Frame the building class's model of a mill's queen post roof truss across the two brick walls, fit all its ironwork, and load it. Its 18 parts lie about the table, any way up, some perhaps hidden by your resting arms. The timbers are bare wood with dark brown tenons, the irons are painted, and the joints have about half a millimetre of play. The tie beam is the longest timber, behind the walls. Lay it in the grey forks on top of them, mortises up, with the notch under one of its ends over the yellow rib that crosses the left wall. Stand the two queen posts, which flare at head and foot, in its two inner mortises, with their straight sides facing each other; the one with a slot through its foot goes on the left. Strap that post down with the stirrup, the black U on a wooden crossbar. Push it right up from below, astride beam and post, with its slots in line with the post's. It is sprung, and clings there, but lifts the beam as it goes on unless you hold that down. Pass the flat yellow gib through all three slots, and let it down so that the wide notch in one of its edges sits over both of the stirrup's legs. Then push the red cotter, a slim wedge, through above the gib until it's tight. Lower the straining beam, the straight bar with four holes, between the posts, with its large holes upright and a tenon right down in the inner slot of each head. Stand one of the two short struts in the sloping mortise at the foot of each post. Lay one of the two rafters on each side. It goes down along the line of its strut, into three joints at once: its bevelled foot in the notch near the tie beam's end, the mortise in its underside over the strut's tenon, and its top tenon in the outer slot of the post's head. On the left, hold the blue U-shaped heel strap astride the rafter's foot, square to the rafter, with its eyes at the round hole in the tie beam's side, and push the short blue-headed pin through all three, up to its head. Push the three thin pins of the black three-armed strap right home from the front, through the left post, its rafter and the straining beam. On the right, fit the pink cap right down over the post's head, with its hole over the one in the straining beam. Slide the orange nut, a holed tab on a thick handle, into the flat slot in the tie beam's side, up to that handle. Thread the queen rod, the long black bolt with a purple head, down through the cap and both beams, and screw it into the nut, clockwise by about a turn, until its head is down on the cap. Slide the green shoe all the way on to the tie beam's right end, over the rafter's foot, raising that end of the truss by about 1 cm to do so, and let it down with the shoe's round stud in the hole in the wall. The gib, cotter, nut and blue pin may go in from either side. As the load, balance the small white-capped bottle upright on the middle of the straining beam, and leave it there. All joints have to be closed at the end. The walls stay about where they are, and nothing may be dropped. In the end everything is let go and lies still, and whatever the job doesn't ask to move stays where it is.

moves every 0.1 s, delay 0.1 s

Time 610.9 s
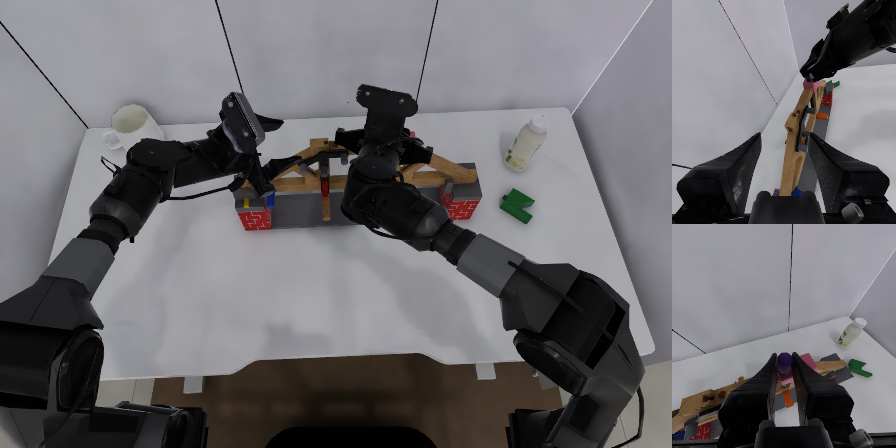C563 R518639366520549585597502476017 L481639358572543553544531416059

R498498501
hold
hold
R500499500500500500518
R500500500500500500518
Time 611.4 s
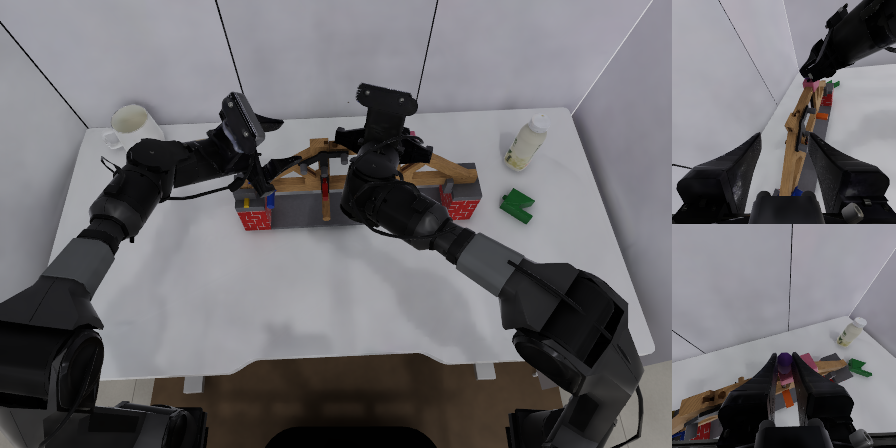C563 R518639366520550584597502476017 L481639358572543553544531416059

R500500500500500500514
R501496500
R501493501501492500500
R501493501499485500500
R500493501498479500500
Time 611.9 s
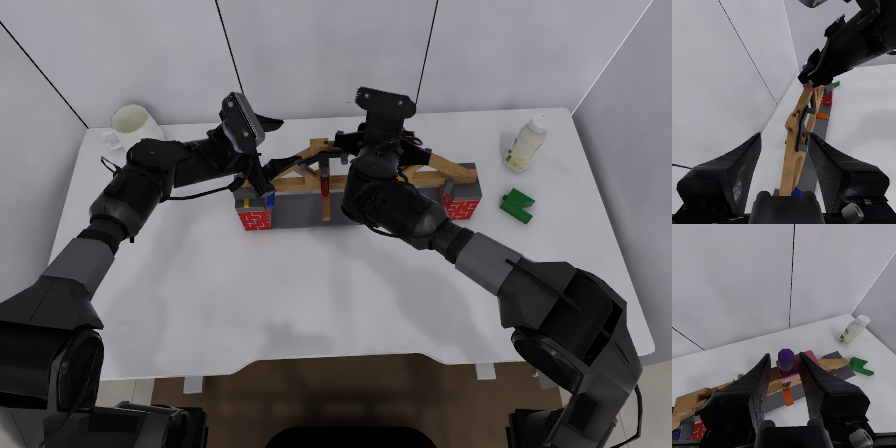C563 R518642366517552584598502479034 L481639358572543553544531416059

R499491500498477500500
R498491500498476500500
R497491499497476499500
R497492499497476499500
R496492499498477498500
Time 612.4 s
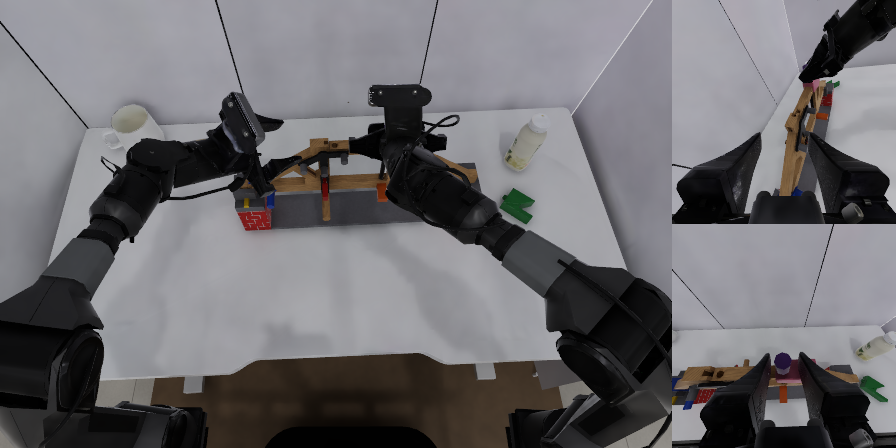C563 R518642367492558581600502509034 L481639358572543553544531416059

R496492498499479499500
R496491498499480499500
R496491498500481499500
R497491498500482498500
R497489498501483499500
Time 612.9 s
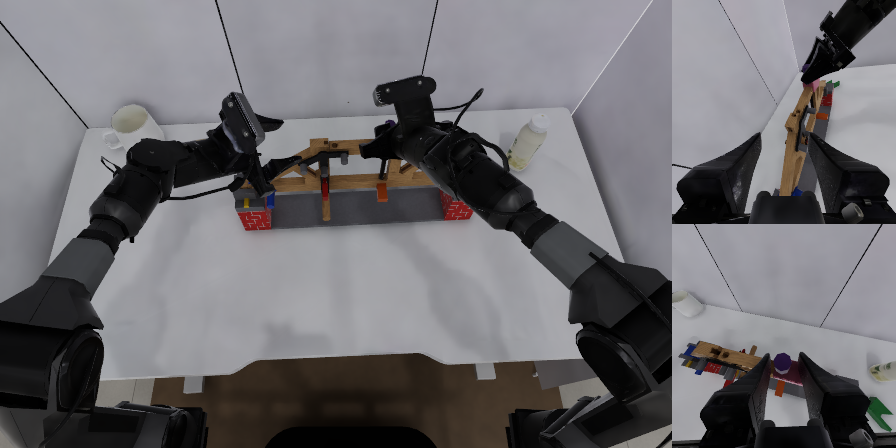C563 R517643367472564572594502535034 L481639358572543553544531416059

R496487498501483499500
R496486499502482500500
R497487499503481500500
R497490498503481500500
R497492497503480500500
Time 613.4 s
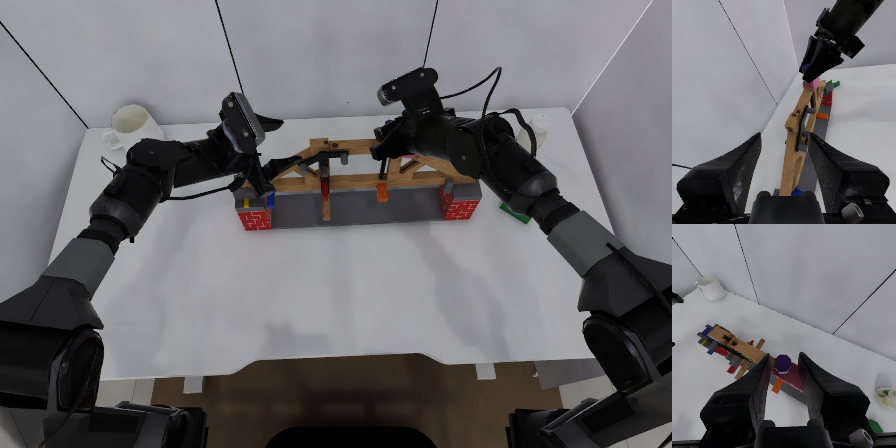C563 R516642366457565562583502556034 L481639358572543553544531416059

R497493497502478500500
R497493497502477500500
R496493497502476500500
R496493496502476500500
R496494496502475500500
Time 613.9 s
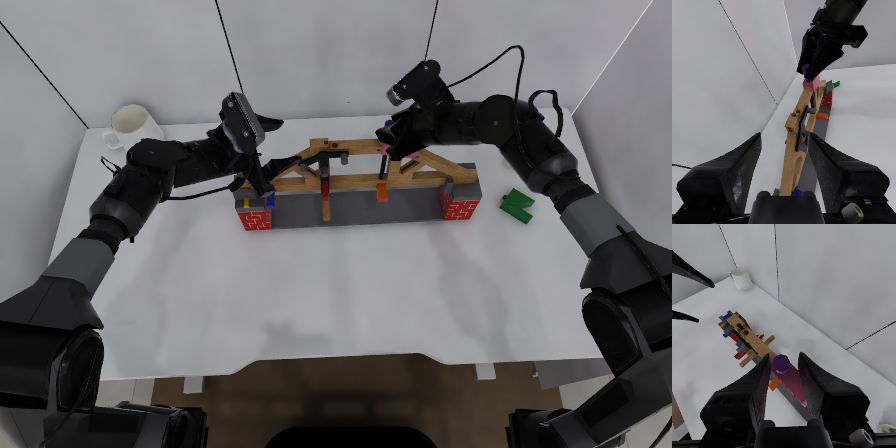C563 R516641366440565547563503577034 L481639358572543553544531416059

R497494495502475500500
R497494495502475500500
R498494494502476500500
R498494494502483500500
R498495494502491500500
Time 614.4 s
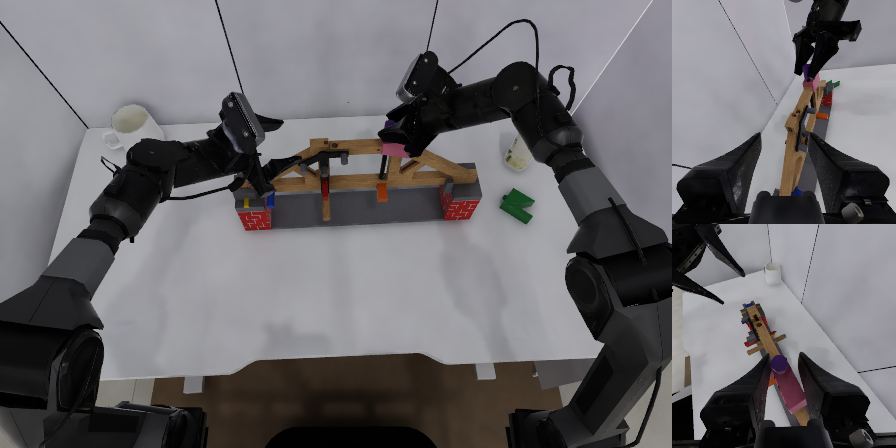C563 R516641365428565526536503593034 L481639358572543553544531416059

R498494496502496500500
R498494497
R498494497
R498494497
R498495498
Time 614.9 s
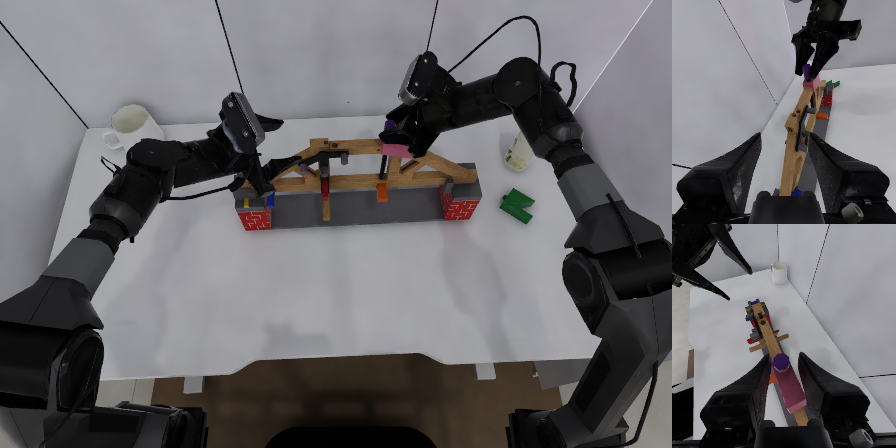C563 R516641364427565523532502595034 L481639358572543553544531416059

R498495498
R499496498
R499497499
R500498499
R500498499
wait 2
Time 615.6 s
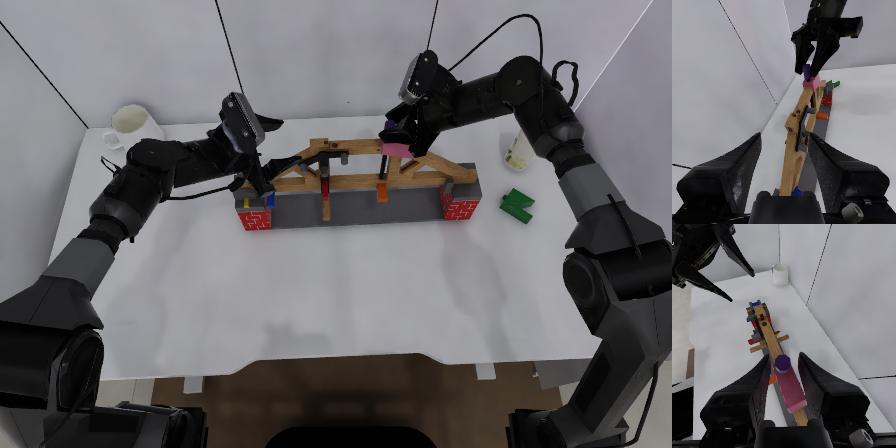C563 R516640364427564523531501595034 L481639358572543553544531416059

hold
hold
R500501500499500500466
R500501500499500500466
R500501500499500500482
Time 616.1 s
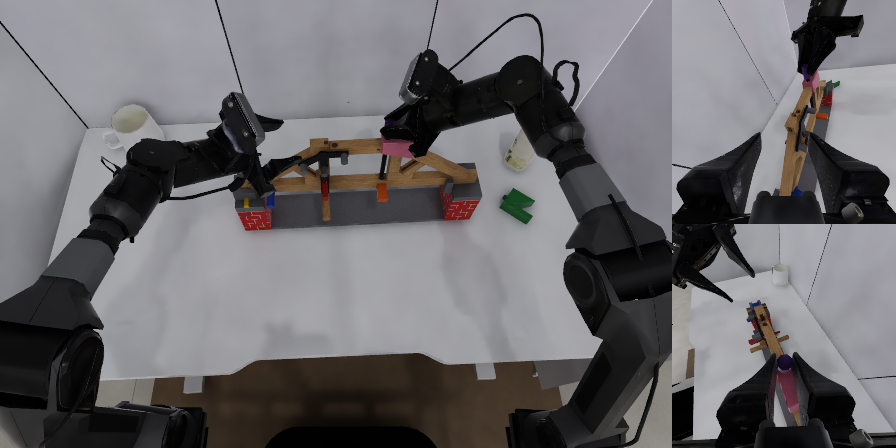C563 R516640364427564523531501595018 L481639358572543553544531416059

R500500500500500500484
R500501501500500500484
R500501501500500500484
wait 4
R500501501500508500490
R500502501499516501490
R500502502499522501490
R500503503499524500490
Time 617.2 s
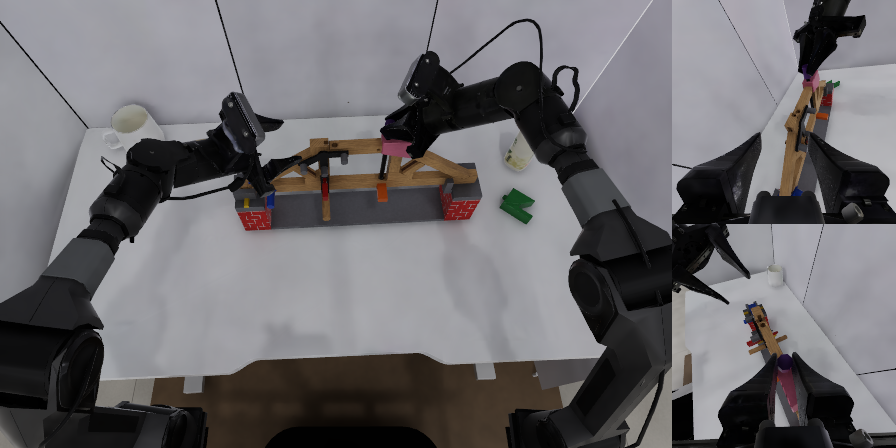C563 R516640364429564529539501592017 L481639358572543553544531416059

R500503503499525500490
R500504503500525501490
R501504502500525501490
R501503502500524501490
R501503503500523500490
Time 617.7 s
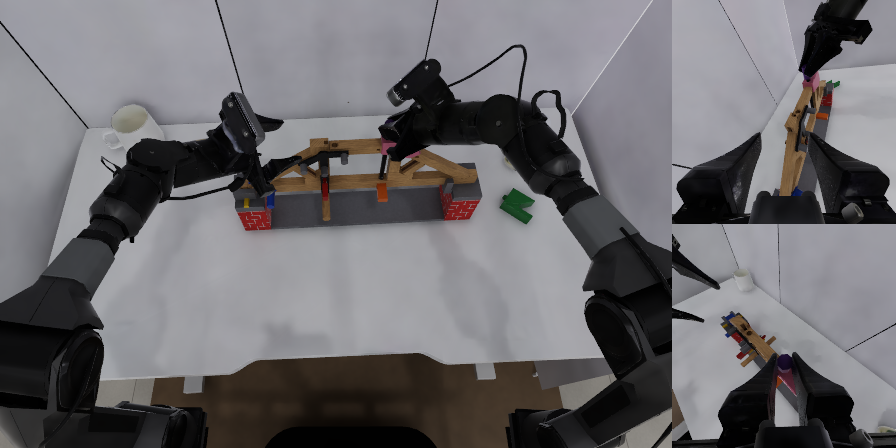C563 R516640365442564551567502574017 L481639358572543553544531416059

R501503503500522500490
R501503502500520501490
R501503502500519501490
R501503502500519500490
R501504501500519500490
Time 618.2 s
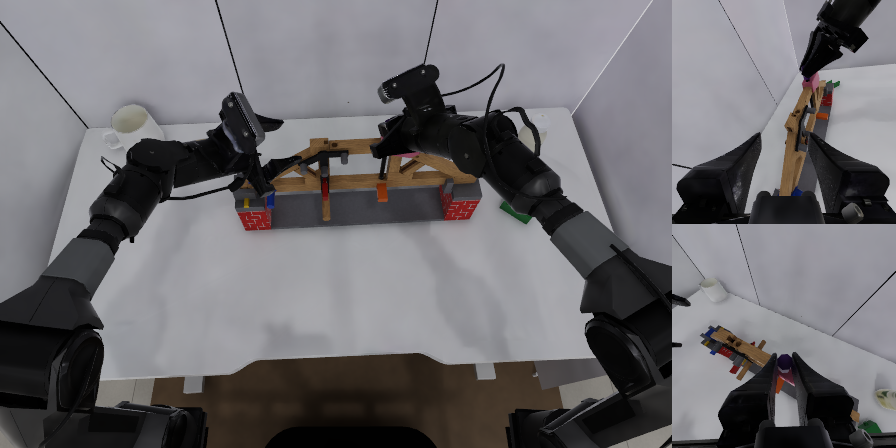C563 R516640366459565564585502552017 L481639358572543553544531416059

R501504501500519500490
R502504501500520500490
R502504502500521500490
R502503502500523500490
R502503502500524500490
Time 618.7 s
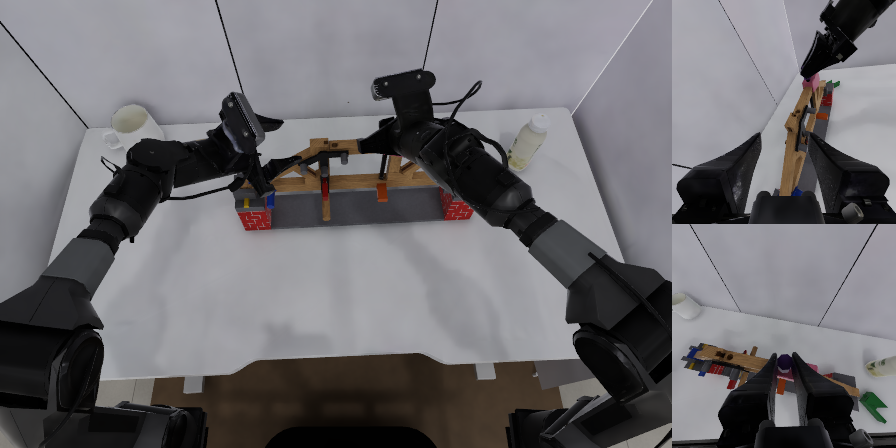C563 R517640366476564573595502530017 L481639358572543553544531416059

R503503502500524500490
R503503501500524500490
R503503501500524501490
R503503501500525500490
R503503501501525500490
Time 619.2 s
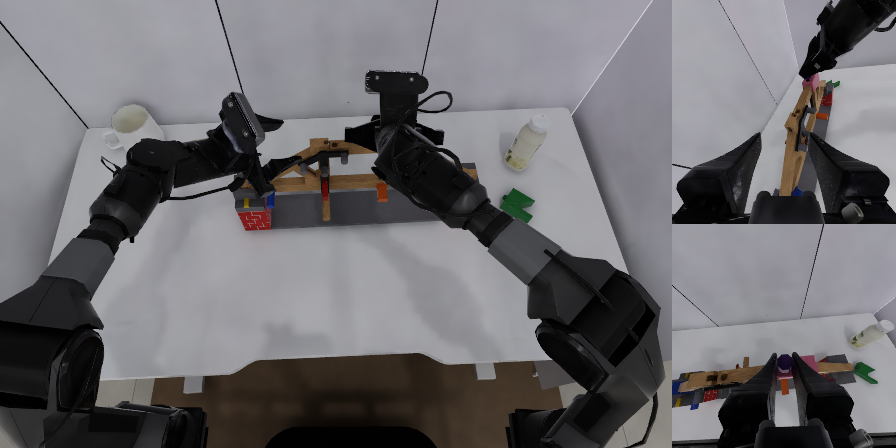C563 R518640367503565576600502494017 L481639358572543553544531416059

R502503500501517500490
R502503500501509500490
R501503501501503499490
R500502501
R500502501
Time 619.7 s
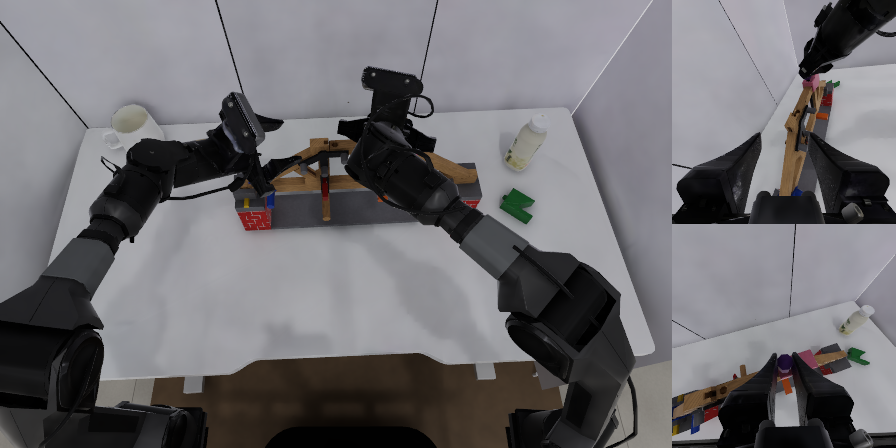C563 R518640367516565574597502477017 L481639358572543553544531416059

R500503501
R500502501
R500502502
R500502502
R501502502
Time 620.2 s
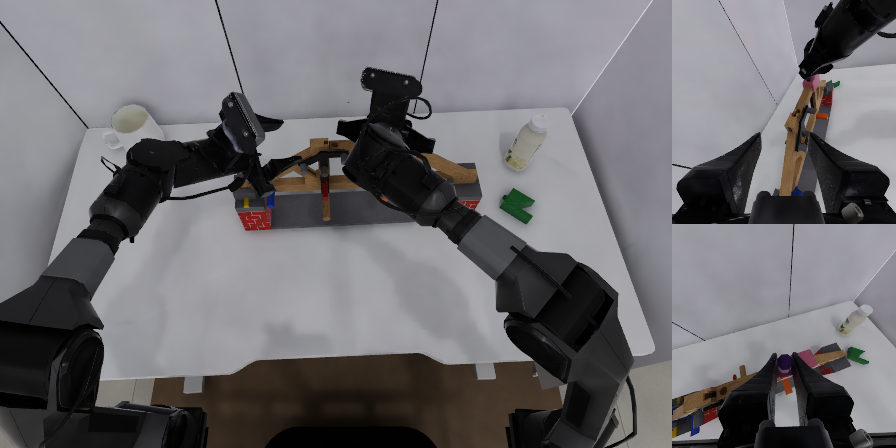C563 R518640367517565574597502476017 L481639358572543553544531416059

R501502502
R500502501
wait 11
R500499500500500501518
R500497499500500501518
R500497499500500500513
R501492498
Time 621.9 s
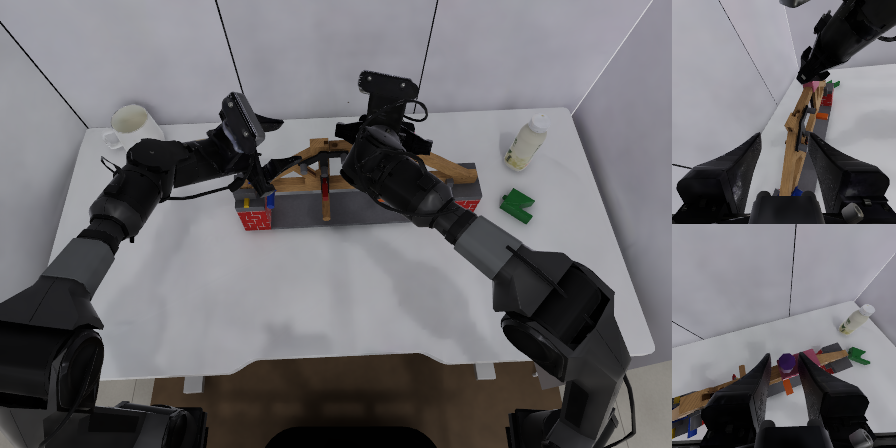C563 R517642367517565574597501476033 L481639358572543553544531416059

R502490498501492501500
R501490499501485501500
R501488499502479501500
R500485498502477502500
R498484497502476502500
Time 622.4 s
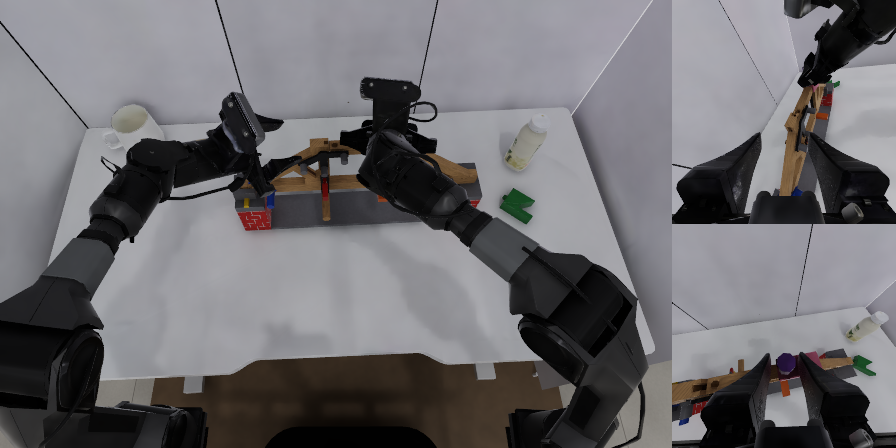C563 R518645367506565576600500492034 L481639358572543553544531416059

R498484497502476502500
R497484497502475502500
R497484497503475502500
R497483497503477501500
R497483497503478501500
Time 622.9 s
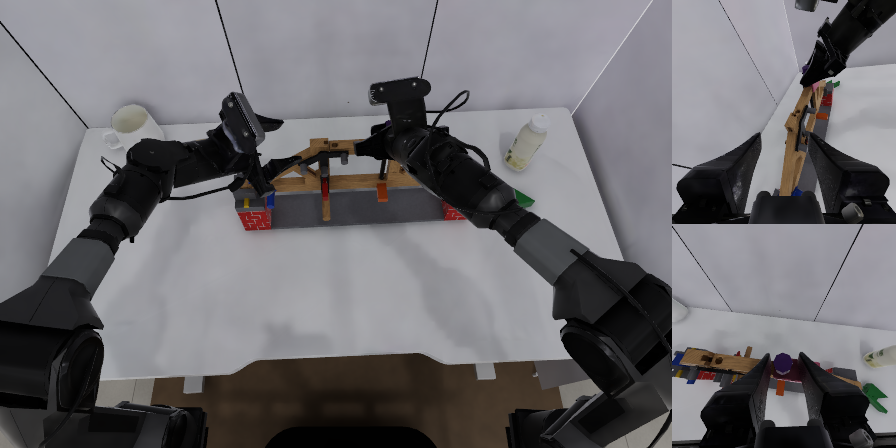C563 R517645367481566573597501525034 L481639358572543553544531416059

R497483497503479502500
R497482496503480502500
R496482496503481502500
R496483495503481502500
R496482496503480502500
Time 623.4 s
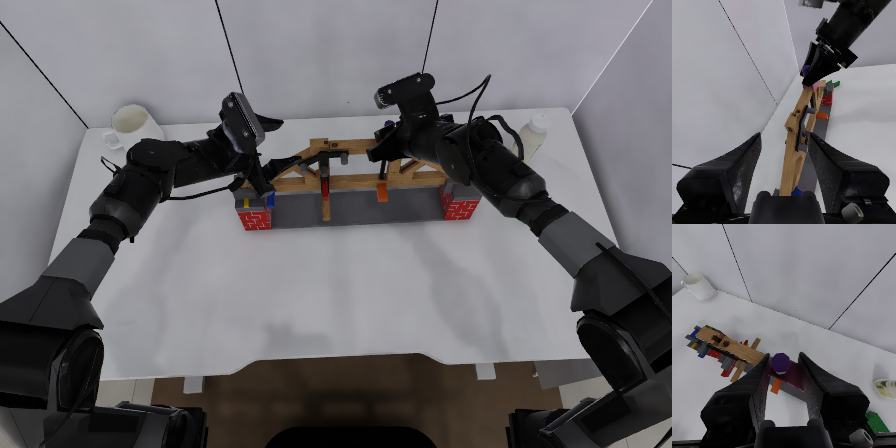C563 R517645367462567564587501550034 L481639358572543553544531416059

R496482495503479503500
R495482495503477502500
R494483495503476502500
R494484495503475502500
R494484494502474502500
